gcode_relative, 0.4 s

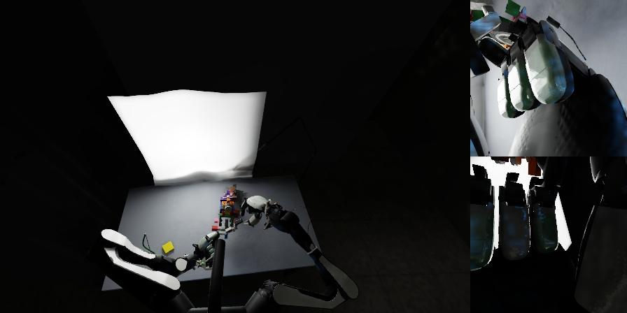R 303 -102 281, -33 87 -37, -94 -32 9, 30, tips 43 98 65, 48 46 73, 19 76 -1, 32 72 -13, 47 73 -29. L 245 37 216, 90 -41 16, 0 -36 -93, 14, tips 15 -91 64, 20 -53 70, 9 -76 -4, 27 -74 -14, 44 -77 -30. Camera -43 -41 1200, 63 -2 -78, -2 -100 1

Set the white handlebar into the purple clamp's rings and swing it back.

T1 G91 G1 X-2.9 Y6.1 Z-2.5 A0.2 B-0.5 C0.1 S35.3
T2 G91 G1 X0.0 Y0.0 Z0.0 A0.0 B-0.1 C-0.1 S0.0
